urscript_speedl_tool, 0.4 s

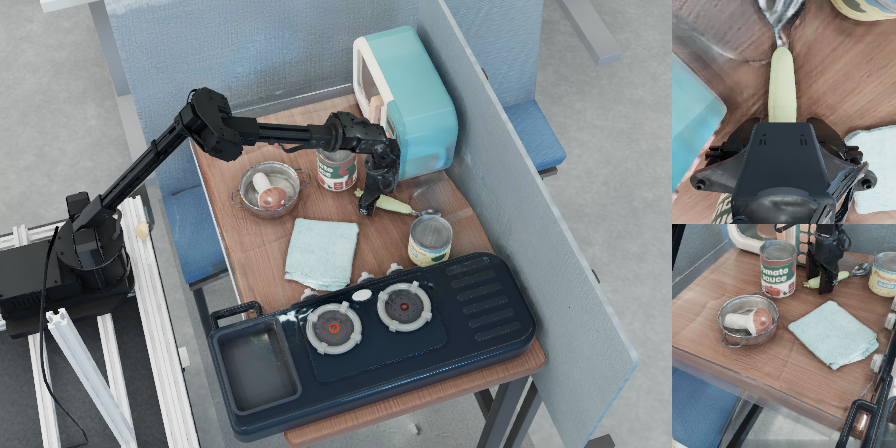R 50 1268 849, -2 100 1, -37 0 -93, 39. Camera 1281, -1 85 53, 100 1 0

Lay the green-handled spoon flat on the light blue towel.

speedl(in_tool([0.004, 0.009, -0.034, -0.01, 0.03, 0.01]), a=5)
rq_move(209)
